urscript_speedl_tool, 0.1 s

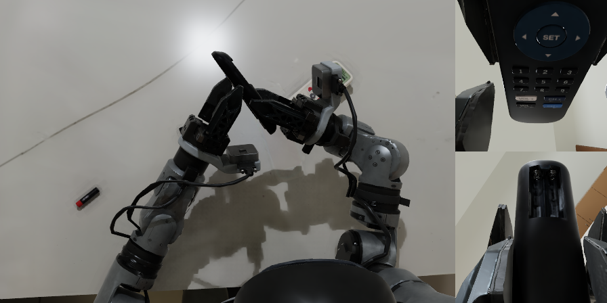R 37 566 205, -89 -37 25, -16 79 59, 42. L 7 555 218, 48 -43 76, -15 82 55, 67. Camera 733, 0 97 23, 100 0 0

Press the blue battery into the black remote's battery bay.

speedl(in_tool([-0.011, -0.006, -0.022, -0.09, -0.06, -0.22]), a=5) # right
rq_move(255) # right
speedl(in_tool([-0.007, 0.043, -0.103, -0.44, 0.46, -0.31]), a=5) # left
rq_move(38) # left
